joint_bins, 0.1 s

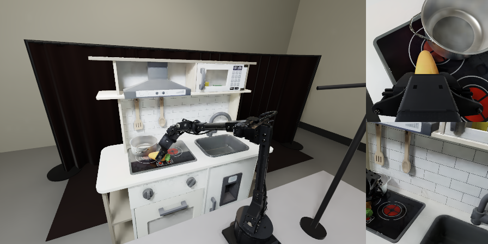R joints 21 7 12 24 46 -47, 337 183 25, 30 44 -85, 83 -56 0, 37. Camera -197 337 396, 84 -40 -37, -42 -91 3

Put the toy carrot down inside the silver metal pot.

128 128 128 128 128 127 147
